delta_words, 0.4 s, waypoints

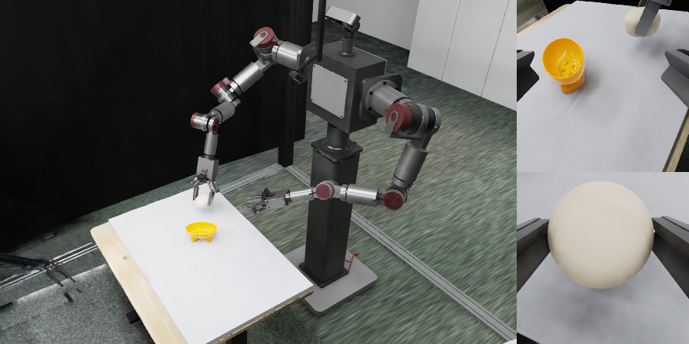R -247 1285 1647, -17 92 -35, -87 3 49, 67. L -61 1195 1508, -88 40 26, 34 16 92, 82. Camera 1346, 0 56 83, 100 0 0

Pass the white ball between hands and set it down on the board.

R right 76 up 40 near 72 tipnear 7 ccw 4 tipright 5 close 41 L left 1 up 2 tipaway 0
